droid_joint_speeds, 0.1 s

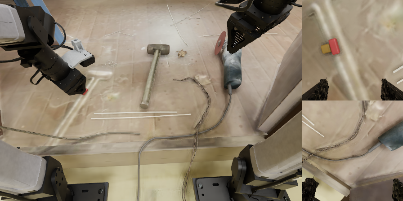R joints -11 87 93 -87 -8 -47, 282 -234 244, 16 12 -98, 60 -80 0, 79. L joints 6 85 54 -41 7 45, 311 221 93, 30 -9 -95, -64 -76 -13, 56. Camera -78 -10 483, 63 0 -78, -4 -100 -3

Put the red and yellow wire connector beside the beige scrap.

[0.00, 0.00, 0.00, 0.00, 0.00, 0.00, 0.15, 0.16, 0.07, 0.02, 0.20, 0.02, -0.37, 0.41]
